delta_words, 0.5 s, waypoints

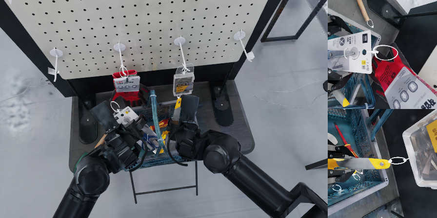R 42 790 313, -14 77 62, 98 20 -3, 22. L -107 733 284, 1 77 64, 83 -37 43, 74. Camera 920, 0 91 42, 100 0 0

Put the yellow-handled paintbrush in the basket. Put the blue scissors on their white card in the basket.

R left 2 down 11 away 11 tipaway 1 ccw 13 tipright 10 close 11 L right 25 down 81 near 2 tipnear 14 ccw 8 tipright 4 close 13
